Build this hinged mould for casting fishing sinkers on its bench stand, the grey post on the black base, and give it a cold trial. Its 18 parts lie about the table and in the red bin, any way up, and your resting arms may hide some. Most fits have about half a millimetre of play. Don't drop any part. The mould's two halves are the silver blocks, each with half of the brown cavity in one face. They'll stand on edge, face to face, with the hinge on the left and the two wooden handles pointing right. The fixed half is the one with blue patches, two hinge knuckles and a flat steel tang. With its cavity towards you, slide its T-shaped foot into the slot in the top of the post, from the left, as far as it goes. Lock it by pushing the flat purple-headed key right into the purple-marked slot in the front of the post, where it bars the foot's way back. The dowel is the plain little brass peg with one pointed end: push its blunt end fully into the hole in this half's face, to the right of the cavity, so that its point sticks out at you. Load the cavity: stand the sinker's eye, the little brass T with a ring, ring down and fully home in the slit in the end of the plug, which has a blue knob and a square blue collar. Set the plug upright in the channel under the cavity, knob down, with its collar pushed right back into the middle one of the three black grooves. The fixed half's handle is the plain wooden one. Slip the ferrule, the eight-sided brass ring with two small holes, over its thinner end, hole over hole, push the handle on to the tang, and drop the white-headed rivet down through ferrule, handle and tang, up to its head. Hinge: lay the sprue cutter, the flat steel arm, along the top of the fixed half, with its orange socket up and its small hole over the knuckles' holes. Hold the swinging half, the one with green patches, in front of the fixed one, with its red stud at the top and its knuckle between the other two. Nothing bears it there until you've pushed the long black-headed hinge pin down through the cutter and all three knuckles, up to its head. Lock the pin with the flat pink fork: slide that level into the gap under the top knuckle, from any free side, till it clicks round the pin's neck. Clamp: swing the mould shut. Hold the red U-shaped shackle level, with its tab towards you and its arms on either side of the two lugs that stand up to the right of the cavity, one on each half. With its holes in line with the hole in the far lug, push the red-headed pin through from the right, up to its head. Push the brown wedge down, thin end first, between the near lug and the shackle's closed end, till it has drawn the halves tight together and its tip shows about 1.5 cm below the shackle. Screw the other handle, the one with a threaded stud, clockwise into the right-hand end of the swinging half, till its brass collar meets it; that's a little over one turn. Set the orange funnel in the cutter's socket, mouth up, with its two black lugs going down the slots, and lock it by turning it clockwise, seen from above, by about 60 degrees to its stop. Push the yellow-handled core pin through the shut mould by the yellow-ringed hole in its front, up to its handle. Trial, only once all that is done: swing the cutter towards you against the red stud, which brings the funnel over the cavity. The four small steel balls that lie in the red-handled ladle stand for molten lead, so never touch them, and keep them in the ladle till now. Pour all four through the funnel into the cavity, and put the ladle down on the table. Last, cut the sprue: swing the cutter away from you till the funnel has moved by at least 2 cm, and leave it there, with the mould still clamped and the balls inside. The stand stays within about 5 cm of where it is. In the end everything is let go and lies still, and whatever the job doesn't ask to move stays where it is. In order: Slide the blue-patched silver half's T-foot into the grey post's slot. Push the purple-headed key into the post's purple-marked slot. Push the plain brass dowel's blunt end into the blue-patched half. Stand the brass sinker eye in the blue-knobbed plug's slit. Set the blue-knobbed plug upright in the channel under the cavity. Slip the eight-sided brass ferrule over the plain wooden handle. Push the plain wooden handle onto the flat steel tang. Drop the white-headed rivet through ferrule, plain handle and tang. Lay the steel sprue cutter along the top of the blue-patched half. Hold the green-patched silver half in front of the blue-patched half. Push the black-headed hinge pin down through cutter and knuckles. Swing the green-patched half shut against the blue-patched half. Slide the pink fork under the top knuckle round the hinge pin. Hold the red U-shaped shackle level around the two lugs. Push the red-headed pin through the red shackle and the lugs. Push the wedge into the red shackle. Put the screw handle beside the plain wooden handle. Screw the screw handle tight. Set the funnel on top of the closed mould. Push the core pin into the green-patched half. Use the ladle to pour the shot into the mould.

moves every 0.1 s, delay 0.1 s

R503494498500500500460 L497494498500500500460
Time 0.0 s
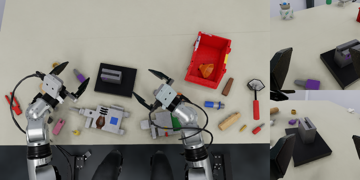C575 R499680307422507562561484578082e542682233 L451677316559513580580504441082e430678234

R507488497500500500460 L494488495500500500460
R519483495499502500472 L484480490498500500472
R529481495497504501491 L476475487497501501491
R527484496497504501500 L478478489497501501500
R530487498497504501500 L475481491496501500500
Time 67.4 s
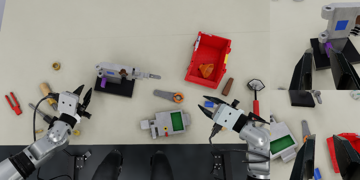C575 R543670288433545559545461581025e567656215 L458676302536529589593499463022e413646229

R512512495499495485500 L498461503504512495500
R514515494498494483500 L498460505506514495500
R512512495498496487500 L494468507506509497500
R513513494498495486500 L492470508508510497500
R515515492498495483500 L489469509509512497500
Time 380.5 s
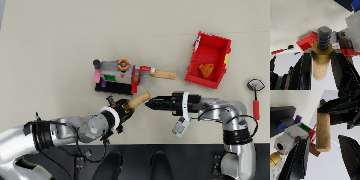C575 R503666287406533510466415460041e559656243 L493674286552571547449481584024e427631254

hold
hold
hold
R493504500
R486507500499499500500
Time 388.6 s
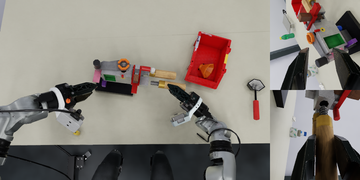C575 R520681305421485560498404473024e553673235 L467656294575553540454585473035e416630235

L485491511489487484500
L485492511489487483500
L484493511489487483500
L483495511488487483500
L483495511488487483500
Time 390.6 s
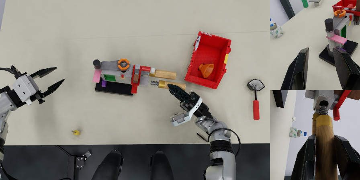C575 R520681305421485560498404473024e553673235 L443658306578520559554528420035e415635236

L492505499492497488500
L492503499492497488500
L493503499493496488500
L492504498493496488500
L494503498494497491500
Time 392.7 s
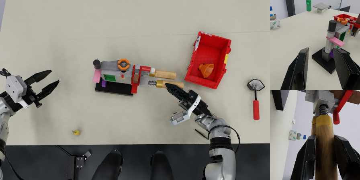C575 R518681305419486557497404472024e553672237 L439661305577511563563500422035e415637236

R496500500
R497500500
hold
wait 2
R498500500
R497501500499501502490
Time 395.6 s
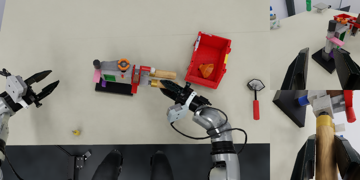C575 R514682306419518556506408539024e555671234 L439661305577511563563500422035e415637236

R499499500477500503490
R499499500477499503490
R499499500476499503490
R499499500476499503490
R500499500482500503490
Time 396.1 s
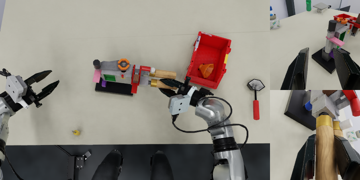C575 R514682306417532546510428569024e557667237 L439661305577511563563500422035e415637236

R500499500488500502490
R500499500495500501490
hold
R500498501
R500498501
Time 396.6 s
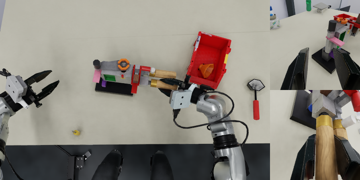C575 R514682305416536541513439578024e557665238 L439661305577511563563500422035e415637236

R500498501
hold
hold
hold
R500499500500500500514
R501500500500500500509
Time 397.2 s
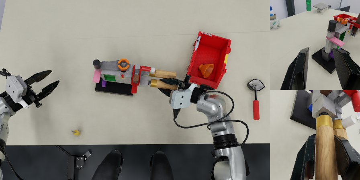C575 R514682305416536541512439578025e557665238 L439661305577511563563500422035e415637236

R504499499507501499506
R509499497514501498500
R511500496520501497500
R511498496522501497500
R508500498522502497500
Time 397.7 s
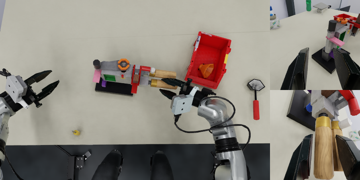C575 R515681305417531545511429569033e558666236 L439661305577511563563500422035e415637236

R505502499522502497500
R503503499522502497500
R504504499521502496500
R504505499521502496500
R504506500521502496500
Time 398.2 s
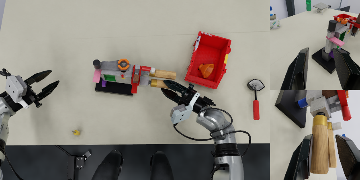C575 R516680304418517555509409541033e557670233 L439661305577511563563500422035e415637236

R504507499520502496500
R504507499520502496500
R504507500520502496500
R504507501520502496500
R501507503520502496500
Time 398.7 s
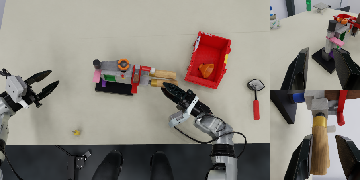C575 R516680304419500559504400507033e554674233 L439661305577511563563500422035e415637236

R498505505521503496500
R499505505514503497500
R497505503514502497500
R496504504516501497500
R496504503513501497500
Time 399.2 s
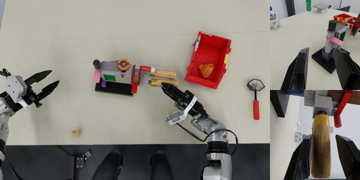C575 R515681305420488559501402480033e551675235 L439661305577511563563500422035e415637236

R498505501506501498500
R500505499
R500504499
R500504499
R500504499
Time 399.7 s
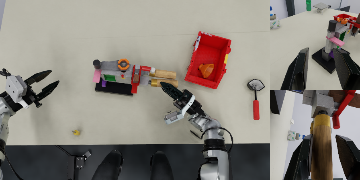C575 R514680306420484558499404472033e550675236 L439661305577511563563500422035e415637236

R500504499
R500503499
R500502499
hold
hold
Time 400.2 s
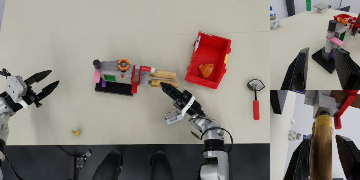C575 R515681306421485559498404472033e550675236 L439661305577511563563500422035e415637236

hold
R499500500500499500478
R500500500500500500478
R500501500499500499485
R500501500500500499485
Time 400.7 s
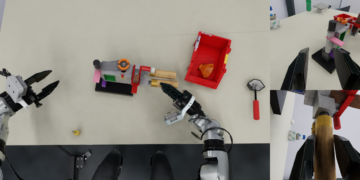C575 R514681306420484558499404472026e550675236 L439661305577511563563500422035e415637236

R500501500499500499485
hold
hold
hold
hold
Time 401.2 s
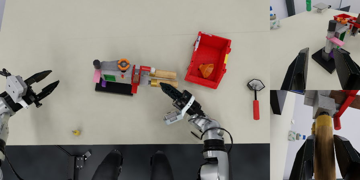C575 R514681306420484558498404472026e550675236 L439661305577511563563500422035e415637236

hold
R500500500492500501490
R500499500484500502490
R499499500478499502490
R499499500477499503490
R499499500477499503490
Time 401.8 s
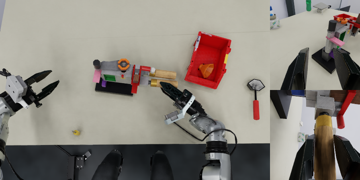C575 R514681306420494560500400491026e551675235 L439661305577511563563500422035e415637236

R499499500477499503490
R499499500477499503490
R499499499477500503490
R499499499476500503490
R499499500476500504490
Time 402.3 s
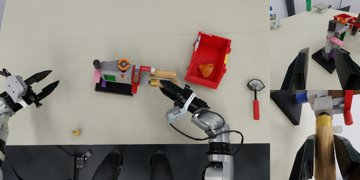C575 R514682306420512559504403525026e553674234 L439661305577511563563500422035e415637236

R499500500476500504490
R499500501476500504490
R499499500476500503490
R499499500476500503490
R499499500476500503490
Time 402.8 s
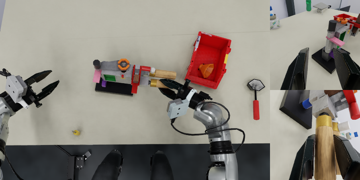C575 R514682306419528551508418557026e555671235 L439661305577511563563500422035e415637236

R499500500476500504490
R499500500482500503490
R499499501487500502490
R500499501494500501490
hold
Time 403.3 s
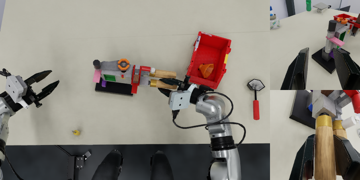C575 R514682305417537542511437576026e555668238 L439661305577511563563500422035e415637236

R500498501
R500498502
R500499502
R500499502
hold
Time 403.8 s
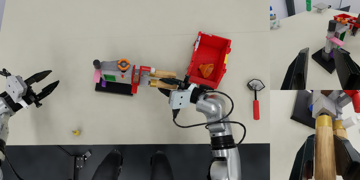C575 R514682305417538541511439578026e555668238 L439661305577511563563500422035e415637236

hold
R500500500500500500514
R500500500500500500507
R504498499508500500500
R507497497515501499500
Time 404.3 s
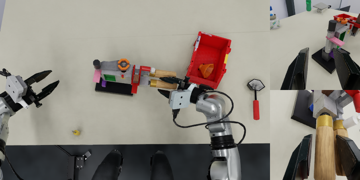C575 R514682305417538541511438578034e555668238 L439661305577511563563500422035e415637236

R509496496521501498500
R509493497524501497500
R506494498524500497500
R503496499524500497500
R501498500523501498500
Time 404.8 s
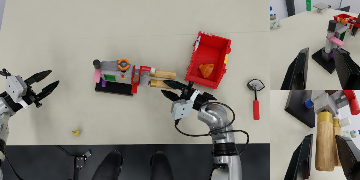C575 R516682304419527551509418557033e556671233 L439661305577511563563500422035e415637236

R501499499523501498500
R502500499523501498500
R502501499522500497500
R502502498522500497500
R502503498521500497500
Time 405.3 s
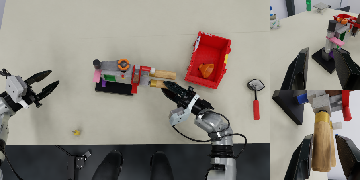C575 R516681304420511559506404526033e553674232 L439661305577511563563500422035e415637236

R501503498522501497500
R500504499521501497500
R498503501521501497500
R496503503520500496500
R496502503515500497500
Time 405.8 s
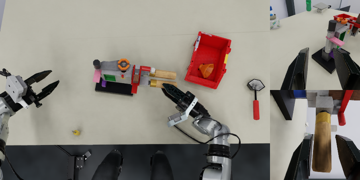C575 R516681304421495561502400495033e551677233 L439661305577511563563500422035e415637236

R495503502514500497500
R494501502517500498500
R494501502513500498500
R496502500506499499500
R498501499
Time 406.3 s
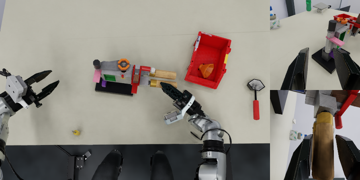C575 R515681306421485559498404474033e548677236 L439661305577511563563500422035e415637236

R498500499
R498500498
R498500498
R498500498
hold
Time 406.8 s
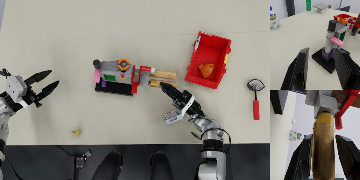C575 R514682306421485559498404473033e548677236 L439661305577511563563500422035e415637236

hold
hold
R500501500500500500478
R500501500500500500478
R500501500500501499487
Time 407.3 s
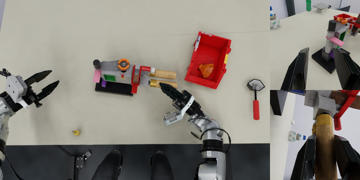C575 R514681306420484558499404472024e548677236 L439661305577511563563500422035e415637236

R500502500500501499487
R500501500500500499487
hold
hold
hold
